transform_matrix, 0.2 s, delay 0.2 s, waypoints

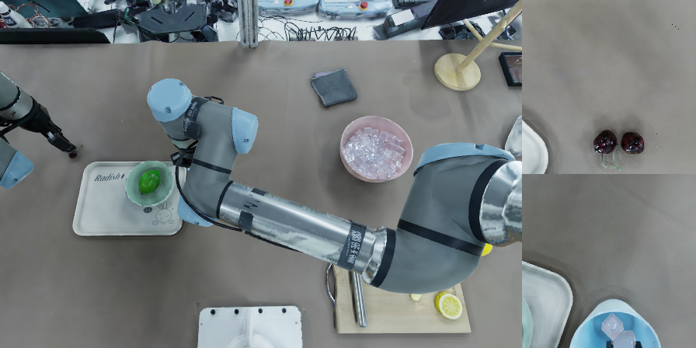R 496 121 84, 0 0 -100, 33 -94 0, 19. L 585 531 65, 0 0 -100, 73 69 0, 76. Camera 198 -31 823, 34 -1 -94, -2 -100 0
right matrix: 0.944 0.329 0.001 0.496 0.329 -0.944 -0.004 0.121 -0.001 0.004 -1.000 0.084; gripper: 0.019
left matrix: -0.685 0.728 0.003 0.585 0.728 0.685 -0.002 0.531 -0.004 0.000 -1.000 0.065; gripper: 0.076

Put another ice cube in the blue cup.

right matrix: 0.943 0.333 0.002 0.494 0.333 -0.943 -0.001 0.125 0.001 0.002 -1.000 0.072; gripper: 0.000
left matrix: -0.683 0.731 -0.003 0.585 0.731 0.683 -0.002 0.531 0.000 -0.003 -1.000 0.066
